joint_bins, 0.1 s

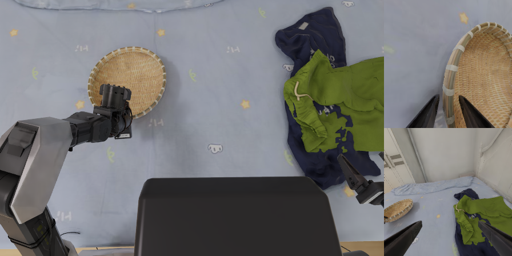R joints 5 37 -34 6 2 5, 238 -314 308, 87 11 -47, 5 -99 -13, 94. L joints -15 111 -66 2 12 -104, 424 243 63, 43 2 -90, 90 3 43, 33. Camera 176 36 750, 29 -1 -96, -2 -100 0

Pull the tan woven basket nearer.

128 128 128 128 128 128 255 128 128 128 128 128 128 55
